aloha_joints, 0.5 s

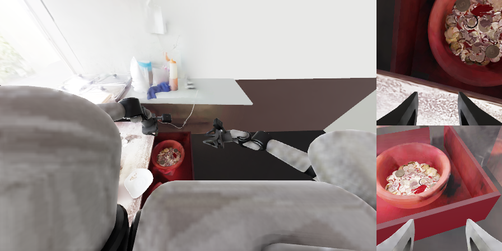R joints -2 61 -28 -127 26 11 -38, 435 -39 36, 22 87 -44, 97 -25 -1, 45. L joints -48 71 -60 -123 8 47 -44, 460 236 58, 20 -10 -98, -96 -23 -17, 35. Torso joints 694. Base. Camera 64 58 513, 70 0 -71, 0 -100 0
[-0.839, 1.246, -1.045, -2.150, 0.140, 0.814, -0.766, 0.39, -0.042, 1.069, -0.489, -2.225, 0.452, 0.194, -0.656, 0.50, 0.694, 0.000, 0.000, 0.000]

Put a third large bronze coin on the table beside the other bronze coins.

[-0.737, 1.121, -0.901, -2.209, 0.476, 1.103, -0.446, 0.38, -0.042, 1.069, -0.489, -2.225, 0.452, 0.194, -0.656, 0.51, 0.694, 0.000, 0.000, 0.000]
